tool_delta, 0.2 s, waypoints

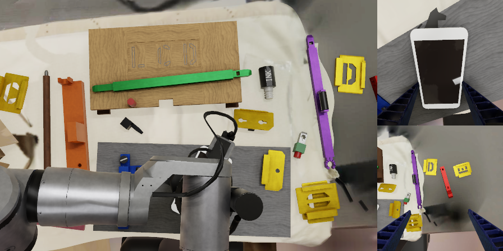R 433 479 24, 0 91 42, 100 0 0, 103. L 43 738 -67, 5 100 1, 89 -4 -45, 78. Camera 749, 3 100 10, 100 -3 0

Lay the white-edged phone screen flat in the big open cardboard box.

R500500500 L498500486500499500458
